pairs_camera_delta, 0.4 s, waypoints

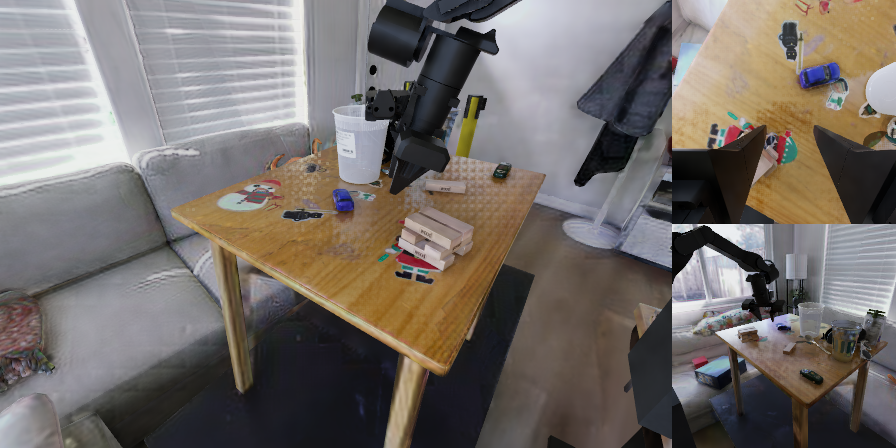R 91 -69 476, -30 79 54, 11 -53 84, 54. Camera 264, 0 -86 -52

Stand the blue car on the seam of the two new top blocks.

position x=-30 y=-6 z=+28 rotation rx=+2.9 ry=+21.3 rz=+13.5 grip=+1
